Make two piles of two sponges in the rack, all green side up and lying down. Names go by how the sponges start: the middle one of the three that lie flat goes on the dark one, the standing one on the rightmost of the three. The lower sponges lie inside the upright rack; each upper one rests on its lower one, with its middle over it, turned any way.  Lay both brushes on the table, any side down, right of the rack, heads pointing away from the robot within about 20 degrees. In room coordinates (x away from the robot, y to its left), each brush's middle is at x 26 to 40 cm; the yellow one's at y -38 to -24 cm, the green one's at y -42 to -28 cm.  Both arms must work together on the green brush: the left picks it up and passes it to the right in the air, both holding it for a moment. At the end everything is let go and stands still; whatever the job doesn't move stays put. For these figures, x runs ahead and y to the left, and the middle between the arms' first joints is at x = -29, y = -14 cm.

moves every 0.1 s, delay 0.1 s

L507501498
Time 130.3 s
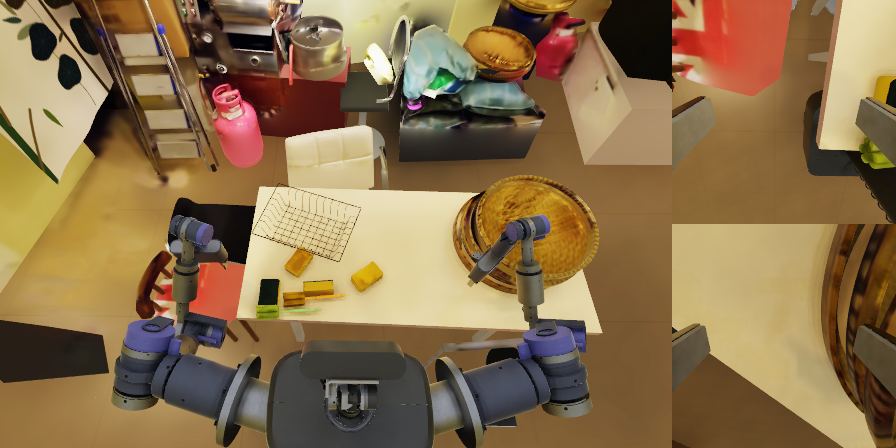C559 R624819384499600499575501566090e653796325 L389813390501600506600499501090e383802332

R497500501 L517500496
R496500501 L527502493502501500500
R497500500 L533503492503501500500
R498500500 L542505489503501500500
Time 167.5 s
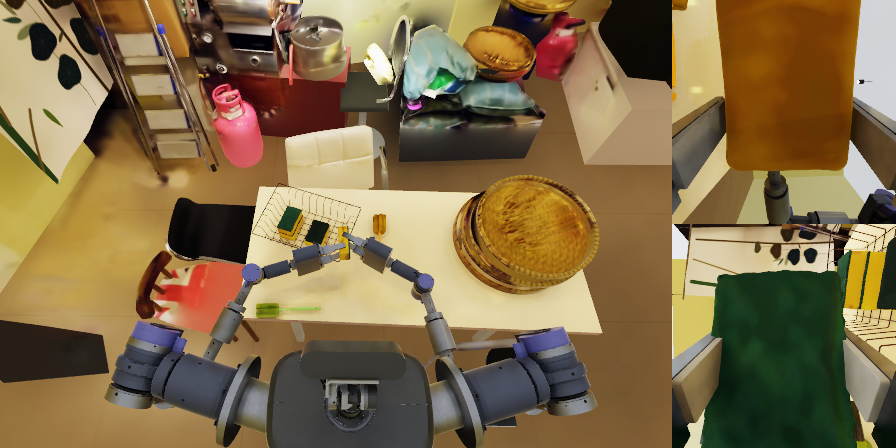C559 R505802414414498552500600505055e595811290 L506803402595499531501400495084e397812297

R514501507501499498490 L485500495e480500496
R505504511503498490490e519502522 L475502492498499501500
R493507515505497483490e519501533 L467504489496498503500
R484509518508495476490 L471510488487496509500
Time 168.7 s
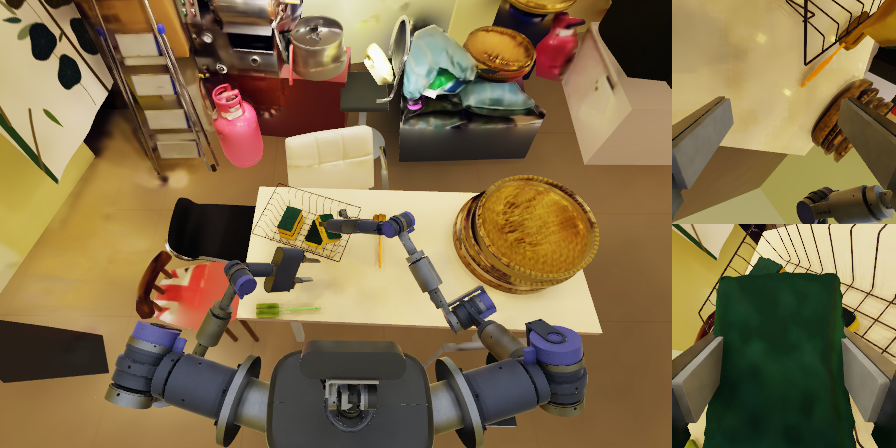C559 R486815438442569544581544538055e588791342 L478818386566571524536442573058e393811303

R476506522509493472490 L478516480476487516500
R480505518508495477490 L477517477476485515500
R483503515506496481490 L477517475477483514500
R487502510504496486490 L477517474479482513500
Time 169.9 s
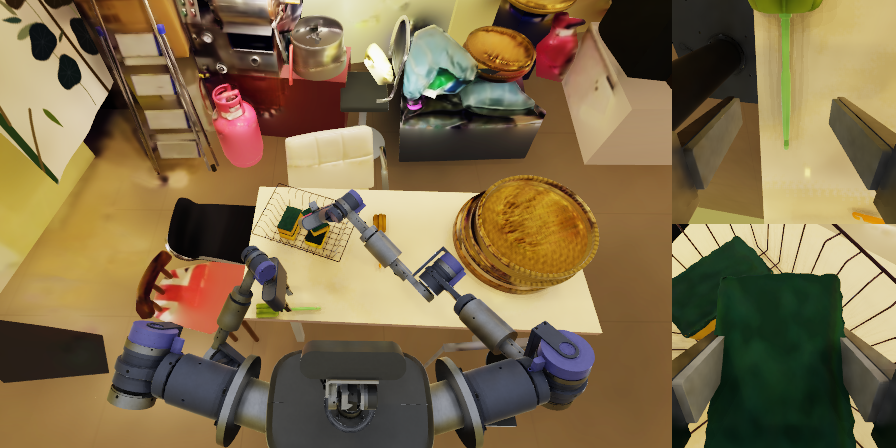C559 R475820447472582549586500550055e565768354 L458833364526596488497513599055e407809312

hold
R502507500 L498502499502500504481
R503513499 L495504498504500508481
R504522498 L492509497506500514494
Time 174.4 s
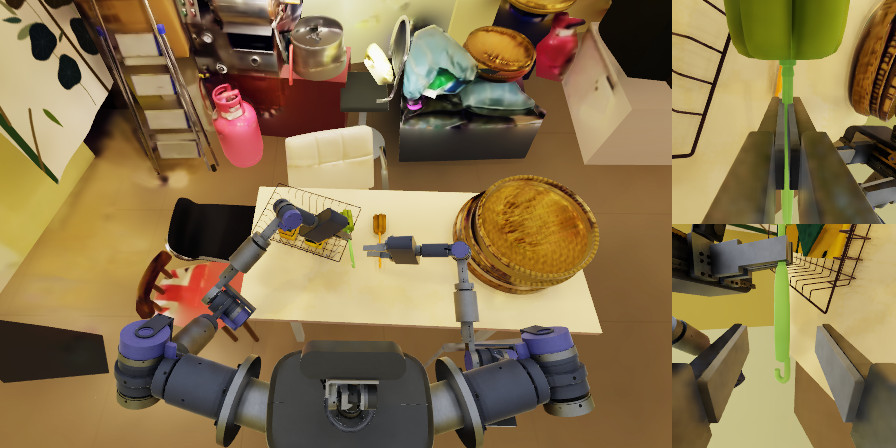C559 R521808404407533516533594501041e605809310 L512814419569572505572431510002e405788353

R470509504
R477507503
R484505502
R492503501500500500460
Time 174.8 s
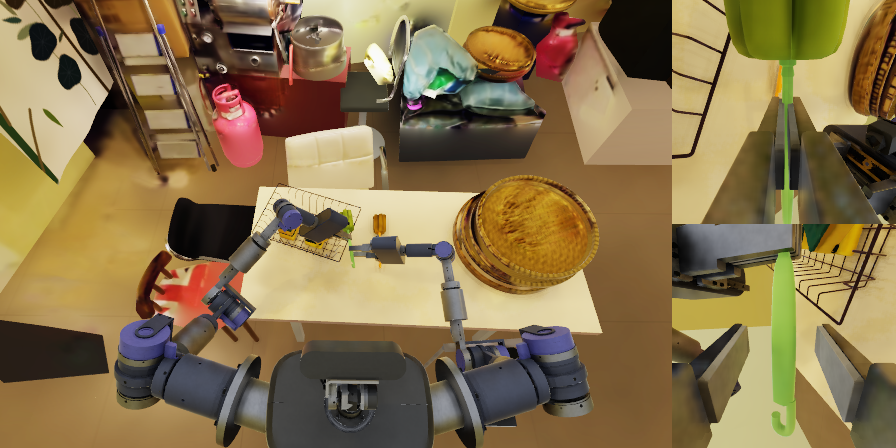C559 R511811406407533515533594501041e600809311 L512814419569572505572431510001e405788353

R497501500500500500460
R499500501500500500478
R500500501500500501494
R500500500500500501494
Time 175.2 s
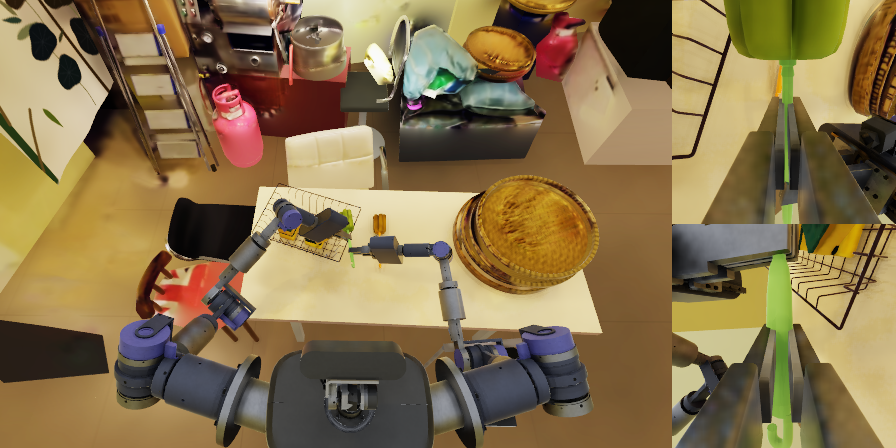C559 R511812406407533516533594501007e599808311 L511813419569572505572431510001e405788353

R500499500501500500494
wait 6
L500500500500500500535
L500500500500500500535
L500500500500500500519
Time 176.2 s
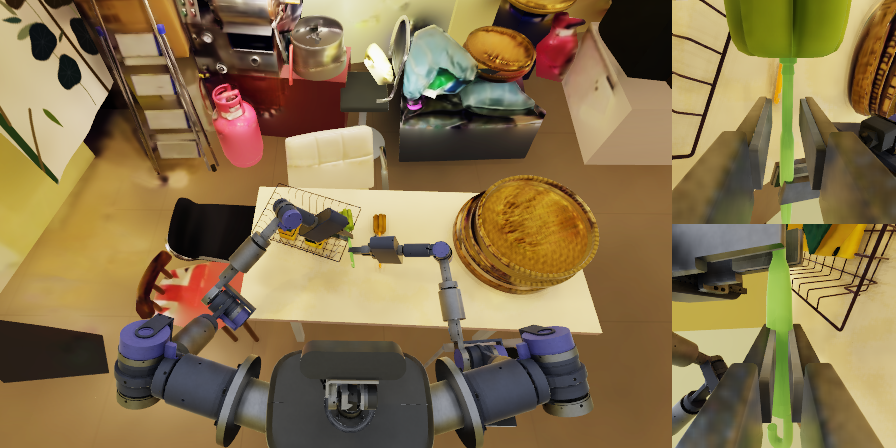C559 R511812406407533516533594502007e599808311 L512813419569572505571431510036e405788353

L499500500
R505505500 L495495500
R511511501499500499494 L491490500
R519513504500500492494 L484484499
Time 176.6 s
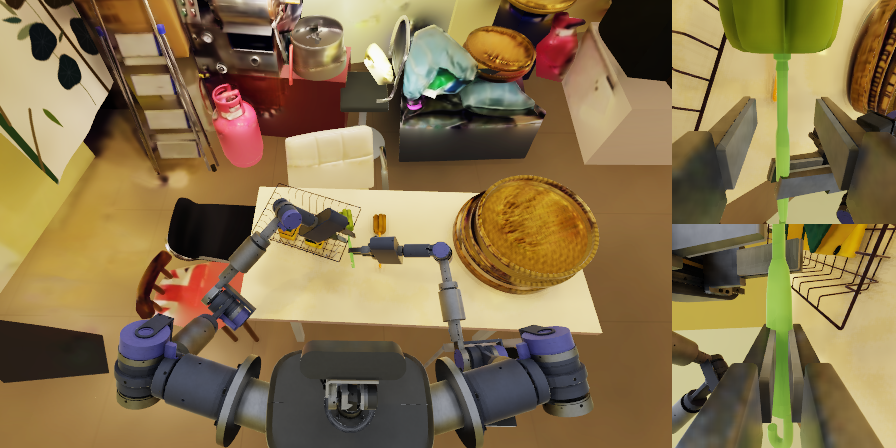C559 R512813406407533516533594501007e600808312 L511811418569572504571430510036e404788353

R526513508501501486494 L480480499
R532513512502501478494 L476476499
R537512514503502473494 L473472499
R541510516503502470494 L475475500
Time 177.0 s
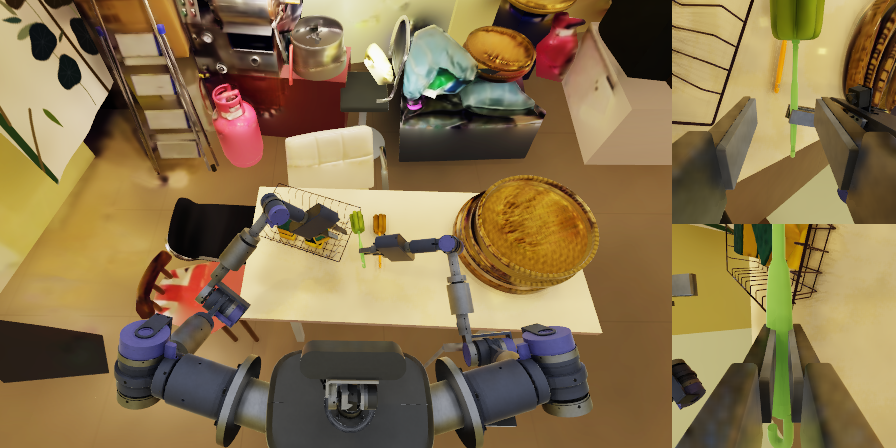C559 R525819410421559518560580501007e607807319 L501801417569572504571431510036e399787355

R543511518503502468494 L479479500
R544512518503502468494 L485485499
R544510518503502468494 L489489500
R541509517503502470494e498484530 L495494500
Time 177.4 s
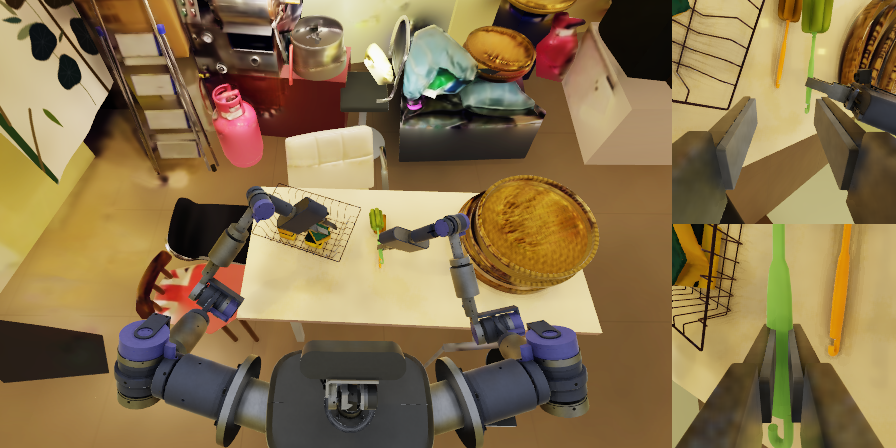C559 R544825417458588522590543501007e613801334 L494794417569572504571431510036e395785357

R537509515503502473494e496485525 L498499500
R531506513502502478494
R526505511502501481494
R519504509501501486494
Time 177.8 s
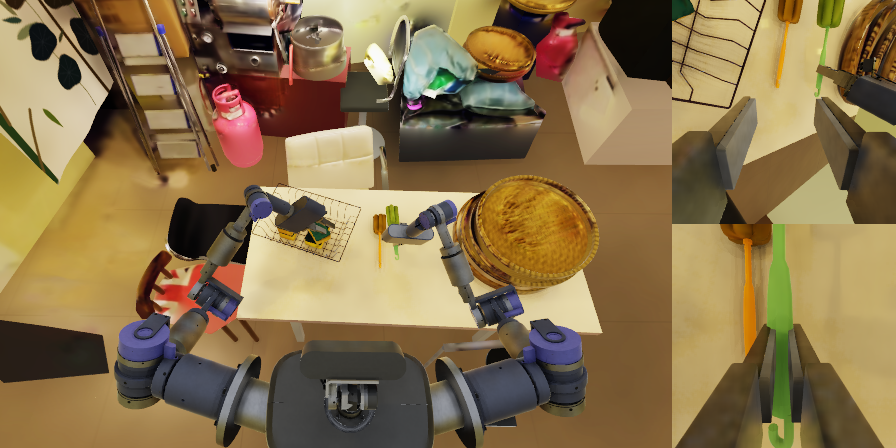C559 R558828422492596525600509500007e612795343 L493794417570572504571430510036e395785357

R513503505501501490494
R506501503501500495494
hold
hold
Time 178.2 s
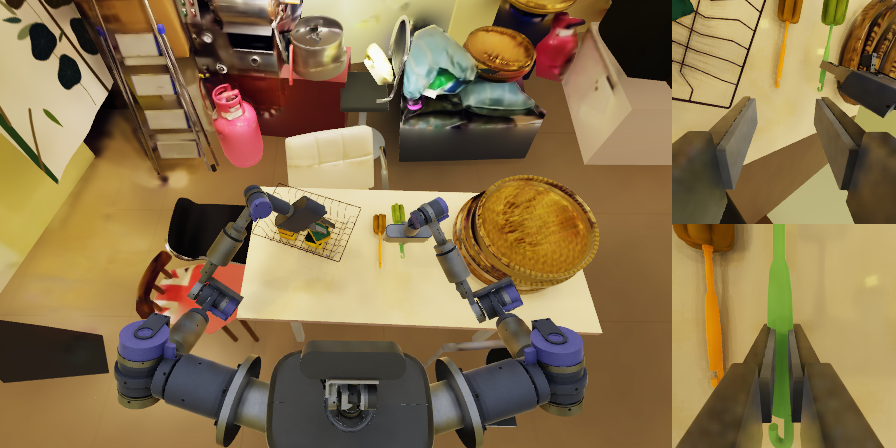C559 R561829423501597526600499499007e612794346 L493794417570572504571430510036e395785357

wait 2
R502506499
R504513498
R504522498
R503528498
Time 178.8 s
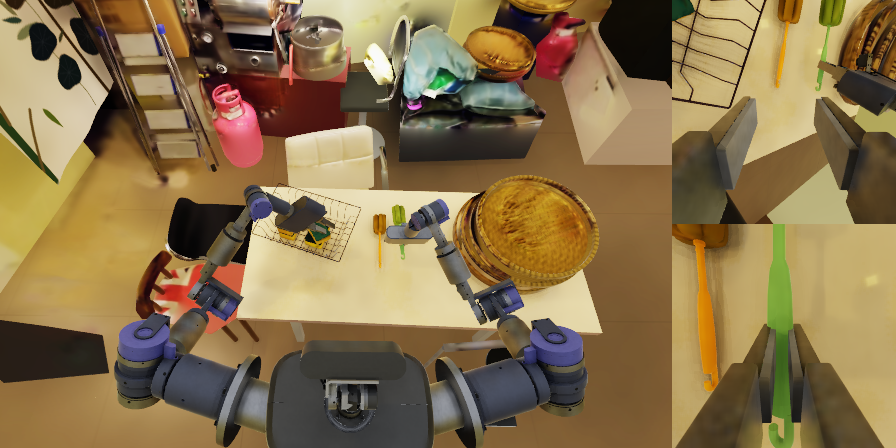C559 R562834423500597526600500499007e613795344 L493794417570572504571430510036e395785357

R502529498
R501528499
R500522500
R500516500
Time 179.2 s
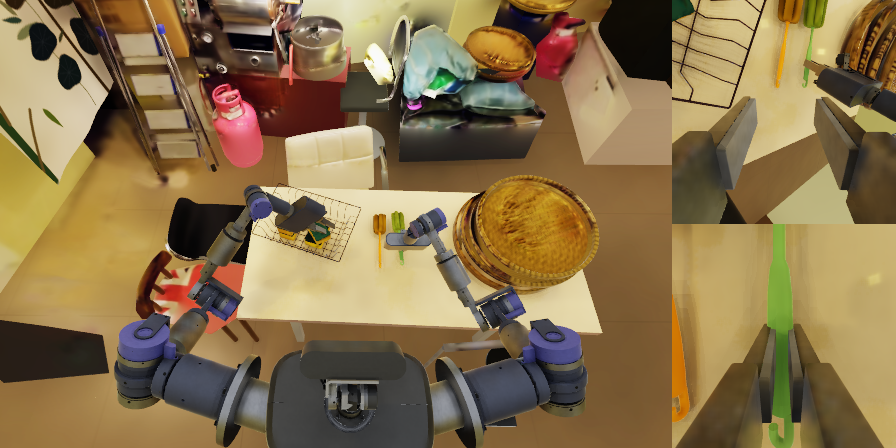C559 R563846423501597525600499499007e615798340 L493794417570572504571430510036e395785357

R500507500499500500530
R500501500500500500530
R500500499500500500516
hold
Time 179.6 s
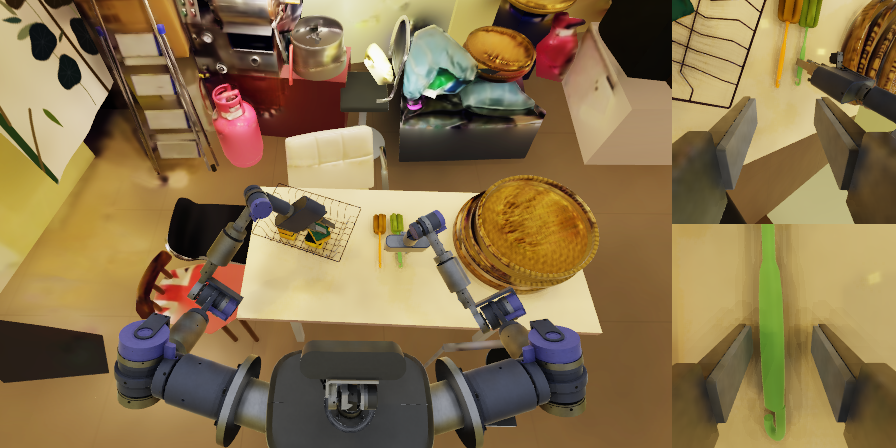C559 R563848423501597525600499499036e615798339 L493794417570572504571430510036e395785357

R500493498
R500487497
R500479495
R500473493
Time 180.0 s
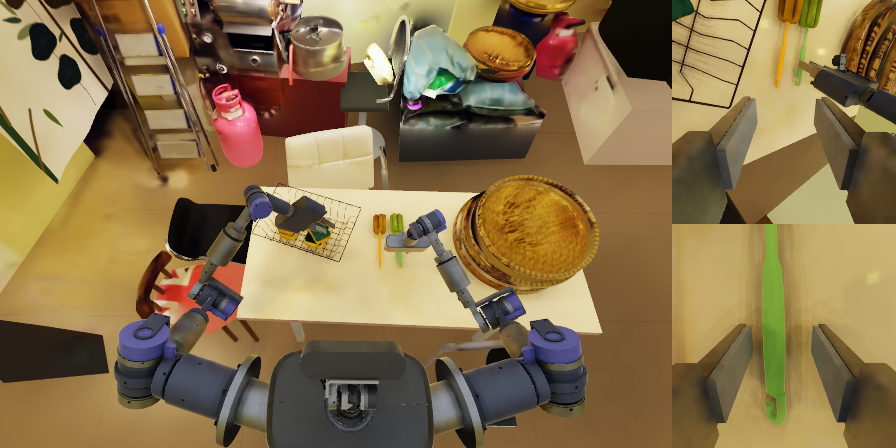C559 R563843421501597525600499499036e614798340 L493794417570572504571430510036e395785357

R500467492
R500463490
R500466492
R500471493
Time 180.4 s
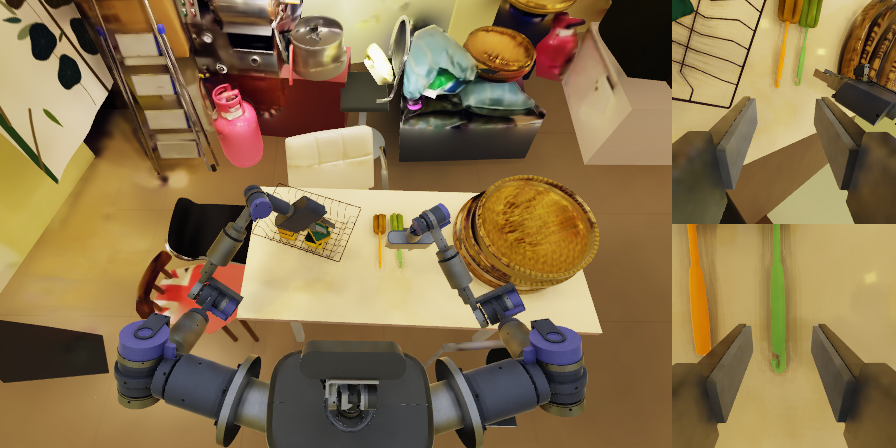C559 R563828417501597525600499499036e614796343 L493794417570572504571430510036e395785357

R500479495
R499485496
R499493498
hold
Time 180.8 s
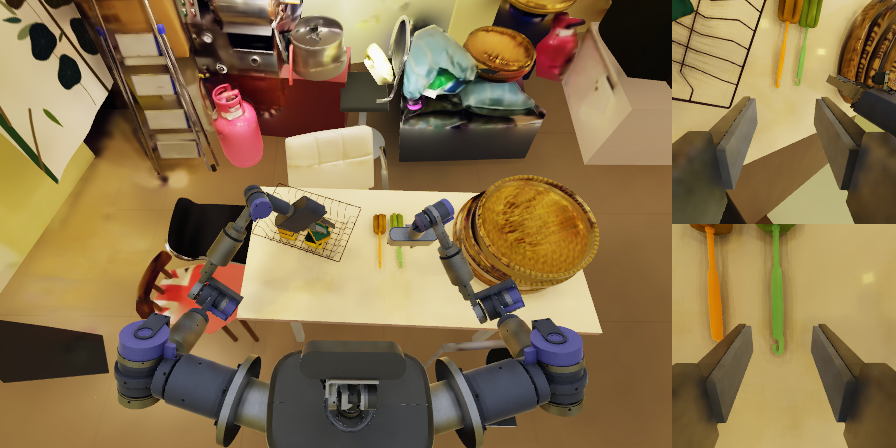C559 R563821416501597525600499499036e613794346 L493794417570572504571430510036e395785357

hold
hold
hold
hold
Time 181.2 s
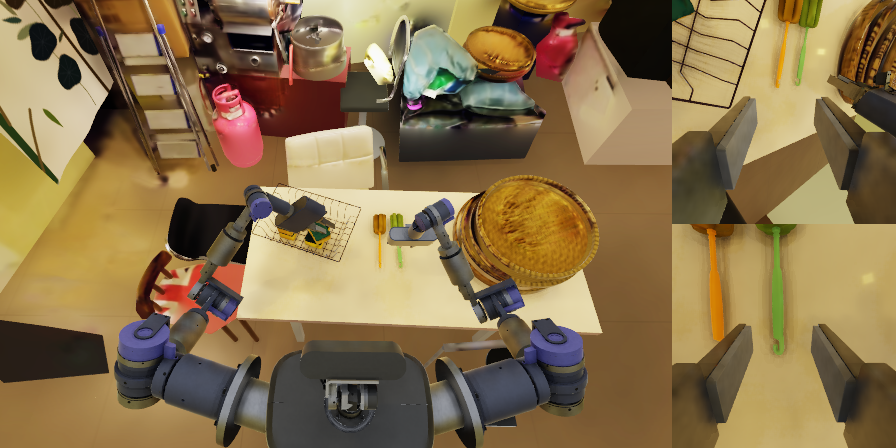C559 R563821416501597525600499499036e613794346 L493794417570572504571430510036e395785357

hold
hold
hold
hold
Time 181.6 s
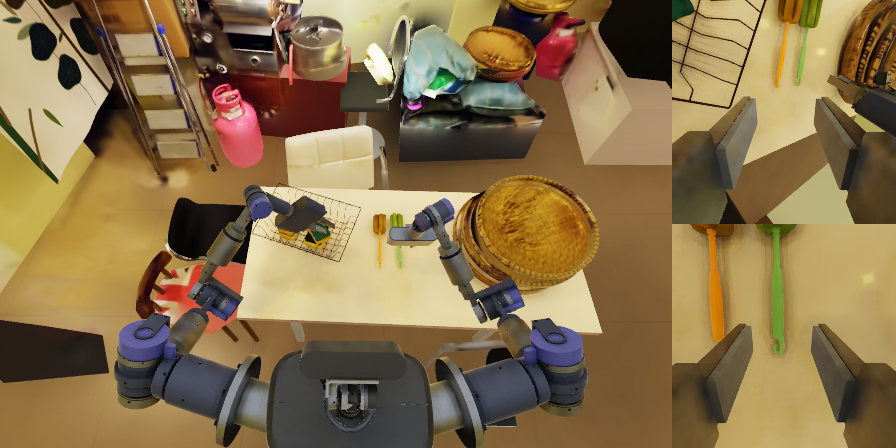C559 R563821416501597525600499499036e613794346 L493794417570572504571430510036e395785357

hold
hold
hold
hold
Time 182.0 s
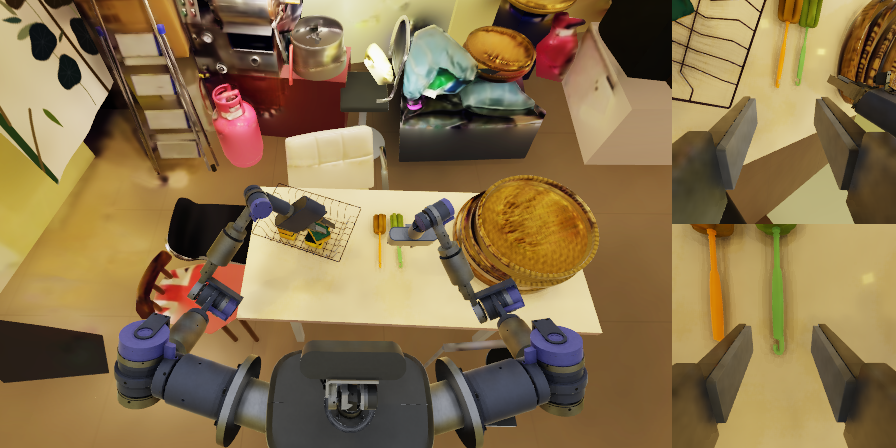C559 R563821416501597525600499499036e613794346 L493794417570572504571430510036e395785357

done
